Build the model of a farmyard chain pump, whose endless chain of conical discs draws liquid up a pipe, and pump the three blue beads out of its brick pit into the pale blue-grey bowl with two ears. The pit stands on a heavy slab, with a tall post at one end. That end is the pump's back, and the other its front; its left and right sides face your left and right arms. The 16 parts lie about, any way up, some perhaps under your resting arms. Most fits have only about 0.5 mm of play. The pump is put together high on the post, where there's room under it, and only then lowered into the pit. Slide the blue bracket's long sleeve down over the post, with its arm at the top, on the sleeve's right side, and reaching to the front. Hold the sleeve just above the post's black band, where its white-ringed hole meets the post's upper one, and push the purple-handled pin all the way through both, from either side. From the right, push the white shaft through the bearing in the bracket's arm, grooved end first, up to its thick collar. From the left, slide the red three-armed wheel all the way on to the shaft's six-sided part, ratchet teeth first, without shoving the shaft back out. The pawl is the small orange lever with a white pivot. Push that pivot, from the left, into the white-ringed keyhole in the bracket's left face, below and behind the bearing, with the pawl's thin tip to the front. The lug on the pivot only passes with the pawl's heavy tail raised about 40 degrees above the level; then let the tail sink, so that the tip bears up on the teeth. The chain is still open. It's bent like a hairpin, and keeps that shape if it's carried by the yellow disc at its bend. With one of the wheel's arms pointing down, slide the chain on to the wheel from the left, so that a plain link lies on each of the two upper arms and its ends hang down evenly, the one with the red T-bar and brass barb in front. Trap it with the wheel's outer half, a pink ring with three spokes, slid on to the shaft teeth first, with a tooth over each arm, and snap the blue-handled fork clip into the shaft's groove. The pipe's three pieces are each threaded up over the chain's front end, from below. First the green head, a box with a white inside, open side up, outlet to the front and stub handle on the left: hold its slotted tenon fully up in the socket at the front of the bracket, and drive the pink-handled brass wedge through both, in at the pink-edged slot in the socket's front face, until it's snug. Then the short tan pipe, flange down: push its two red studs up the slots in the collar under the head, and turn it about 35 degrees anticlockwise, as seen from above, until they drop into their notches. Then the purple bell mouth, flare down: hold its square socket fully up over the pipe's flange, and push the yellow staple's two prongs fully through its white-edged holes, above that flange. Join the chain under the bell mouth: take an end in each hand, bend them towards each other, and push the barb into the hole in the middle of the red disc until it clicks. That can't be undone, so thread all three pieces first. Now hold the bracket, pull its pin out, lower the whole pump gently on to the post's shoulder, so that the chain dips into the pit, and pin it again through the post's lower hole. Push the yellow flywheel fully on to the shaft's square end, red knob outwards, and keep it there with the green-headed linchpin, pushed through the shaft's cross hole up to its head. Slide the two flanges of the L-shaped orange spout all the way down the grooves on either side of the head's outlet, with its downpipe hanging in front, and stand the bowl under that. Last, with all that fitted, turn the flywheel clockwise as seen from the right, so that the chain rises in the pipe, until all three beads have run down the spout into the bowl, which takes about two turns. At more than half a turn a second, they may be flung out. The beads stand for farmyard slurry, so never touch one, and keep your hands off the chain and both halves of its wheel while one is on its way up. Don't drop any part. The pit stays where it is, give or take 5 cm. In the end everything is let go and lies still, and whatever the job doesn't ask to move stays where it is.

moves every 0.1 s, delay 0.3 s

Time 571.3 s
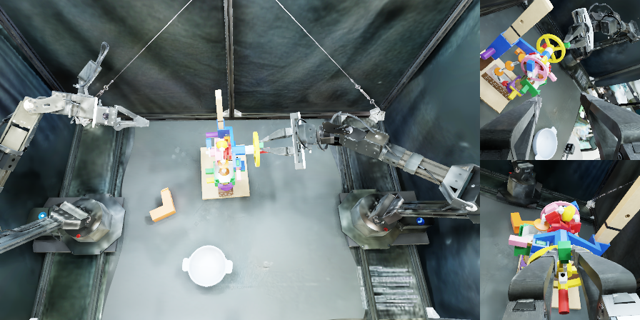C565 R515689350404529495486471595013 L444657345591541511540426446042

R502510501
R502507502
R501503501
R500503500
hold
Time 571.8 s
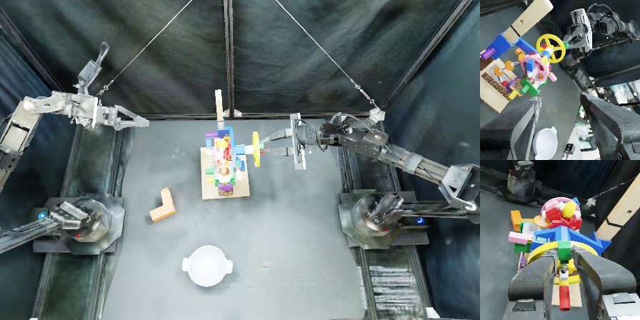C565 R515691350405530495486472595013 L444657345591541511540426446042

hold
hold
hold
hold
